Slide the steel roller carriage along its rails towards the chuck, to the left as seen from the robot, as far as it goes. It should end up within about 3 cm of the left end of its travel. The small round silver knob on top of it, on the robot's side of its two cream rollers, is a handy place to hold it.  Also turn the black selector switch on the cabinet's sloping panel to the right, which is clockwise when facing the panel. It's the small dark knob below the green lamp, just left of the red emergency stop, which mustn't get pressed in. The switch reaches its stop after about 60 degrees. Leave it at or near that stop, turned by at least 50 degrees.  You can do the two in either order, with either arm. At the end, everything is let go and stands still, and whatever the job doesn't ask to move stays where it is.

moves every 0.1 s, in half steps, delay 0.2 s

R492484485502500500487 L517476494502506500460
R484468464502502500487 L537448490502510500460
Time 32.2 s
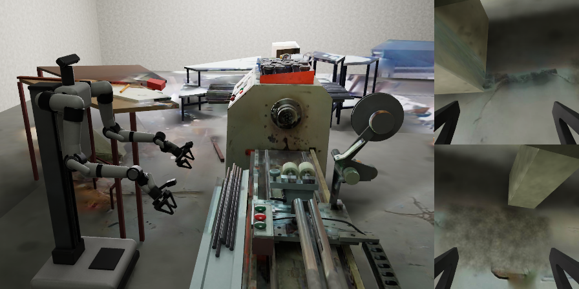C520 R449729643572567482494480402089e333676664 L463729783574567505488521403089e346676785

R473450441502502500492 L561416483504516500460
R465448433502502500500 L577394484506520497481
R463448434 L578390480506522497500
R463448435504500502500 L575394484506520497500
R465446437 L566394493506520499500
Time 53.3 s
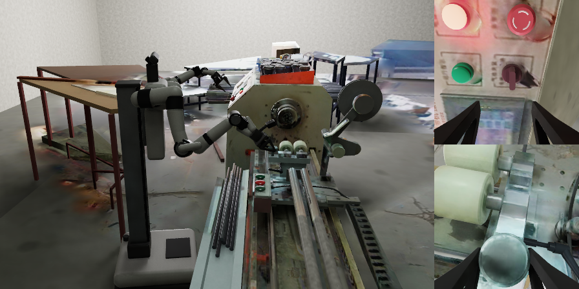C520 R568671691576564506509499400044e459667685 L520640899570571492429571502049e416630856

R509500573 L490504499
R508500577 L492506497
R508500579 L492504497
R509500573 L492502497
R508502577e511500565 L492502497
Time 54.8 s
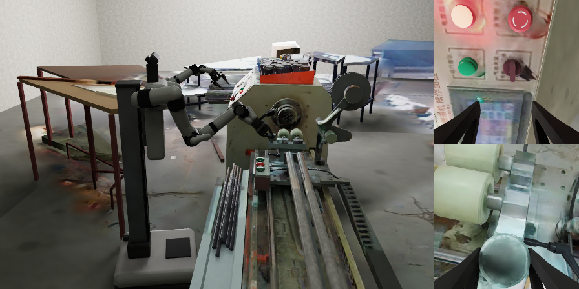C520 R574671740576565507509499400044e466665724 L516636899570571492429571502049e415631855

R507500573 L494506497
R506502577e496476562 L494508497
R506502575e493472564 L496508498
R507498573 L496508498
R503500549 L496506498
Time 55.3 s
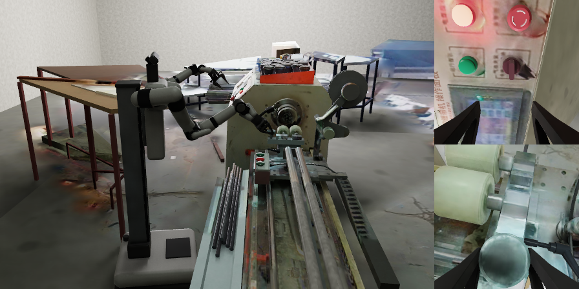C520 R576671757576564507510500400044e466661735 L515636899570571492429571502049e414631855

R502500538 L496506498
R500502534 L498506498
R500500536 L498508498
R501500532e497484526 L498508498
R501500528e497486524 L498506498
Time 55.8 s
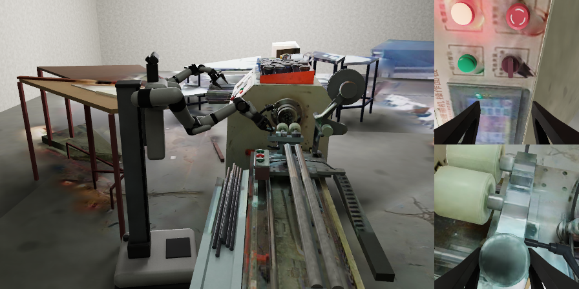C520 R577671767576564508510500401044e466657743 L515636900570571492429571501049e414631855

R499498526 L498506498
R500502524 L498506498
R500500524 L498506498
R500500524 L498506498
R500500520 L498506498
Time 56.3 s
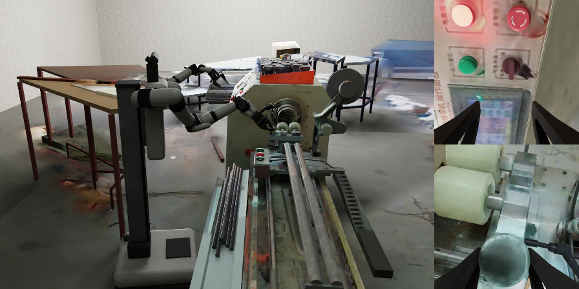C520 R578671772576564508510500401044e466654746 L515636899570571492429571502049e414631855

R500500518 L498506498
R498502516 L498504500
R499502514
R499502514
R499502514
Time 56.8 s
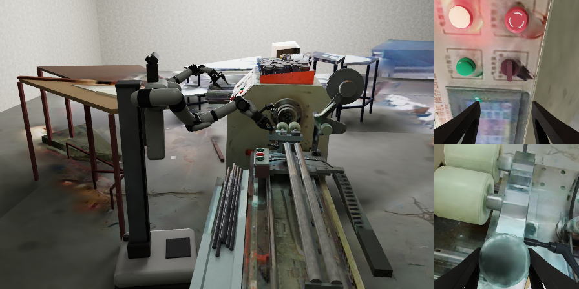C520 R578671772576564507509500400044e466653747 L515637899570571492429570502049e414631855

R499502514
R499502514
R499502514
R499502508502496500540
R498502504502496500540
R494498497502496500531
R493492493500498502511
R480476496
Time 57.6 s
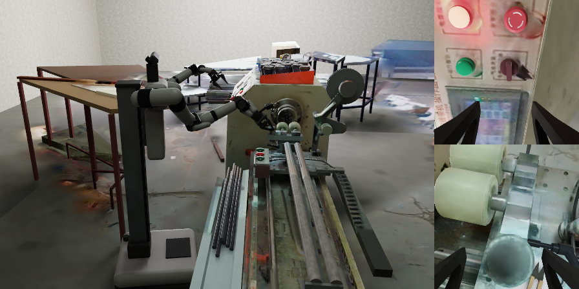C520 R578670773577564508510501401078e466653747 L515637899570571492429570502049e414631855

R470458499
R464434498
R460430496
R474462497
R490494499
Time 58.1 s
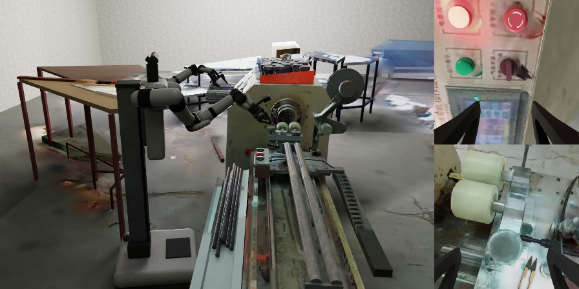C520 R572658772577564509511500401084e465653747 L515637899570571492429570502049e414631855

R496512500
R496516498
R496512498
R498510498
R498506500
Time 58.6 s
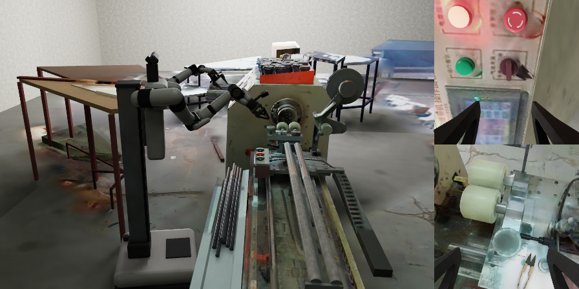C520 R570653772577563509511501401084e465653748 L515637899570571492429570502049e414631855

R498506500
R498504500
R498504500
R498504500
R498504500
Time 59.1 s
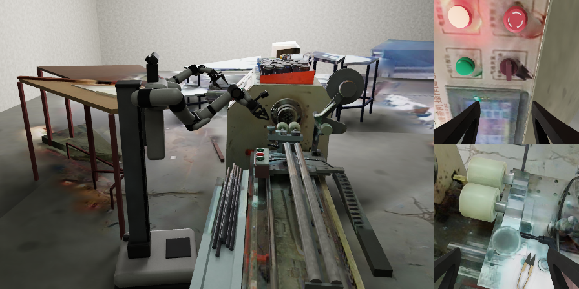C520 R570654772577564509511501401084e465653748 L515637899570571492429570502049e414631855

R500504502
R500504502
hold
hold
hold
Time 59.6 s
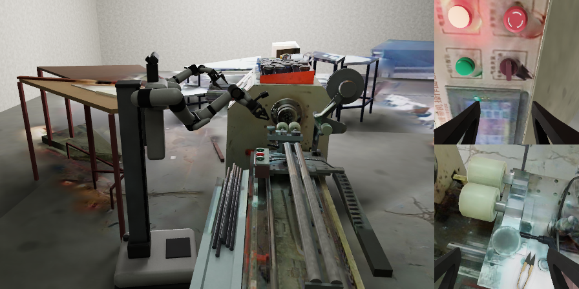C520 R570654772576564509511501401084e465653748 L515637899570571492429570502049e414631855

hold
hold
hold
hold
hold
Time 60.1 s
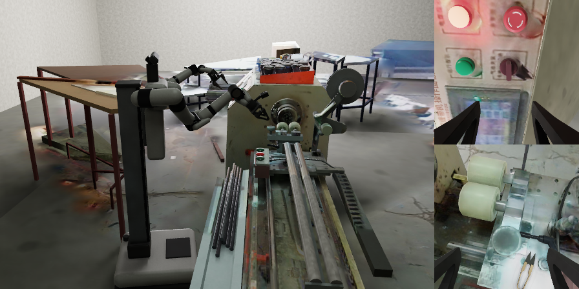C520 R570654772576564509511501401084e465653748 L515637899570571492429570502049e414631855

done
